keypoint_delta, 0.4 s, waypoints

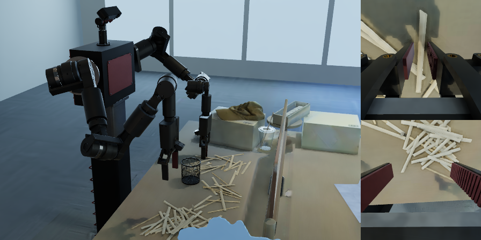R -37 704 1337, 1 100 2, -36 2 -93, 86. L 122 869 1857, -2 100 0, 32 0 95, 22. Camera 885, 0 34 94, 100 0 0

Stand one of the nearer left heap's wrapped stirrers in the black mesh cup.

R500500500 L500501500498499496500499505
